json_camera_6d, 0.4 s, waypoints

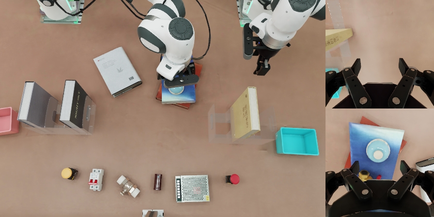R 53 -123 997, 2 29 96, -99 15 -3, 88. L 365 -174 933, 3 30 95, 8 -95 29, 78. Camera 1045, 0 -31 -95
{"right": {"position": [0.053, -0.123, 0.997], "rotation": [0.149, 0.945, -0.291, -0.989, 0.147, -0.029], "gripper": 0.088}, "left": {"position": [0.365, -0.174, 0.933], "rotation": [-0.996, -0.067, 0.053, 0.080, -0.953, 0.293], "gripper": 0.078}}

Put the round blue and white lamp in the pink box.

{"right": {"position": [0.059, -0.112, 1.012], "rotation": [0.136, 0.943, -0.303, -0.991, 0.130, -0.040], "gripper": 0.088}, "left": {"position": [0.361, -0.181, 0.939], "rotation": [-0.995, -0.090, 0.034, 0.096, -0.948, 0.305], "gripper": 0.078}}
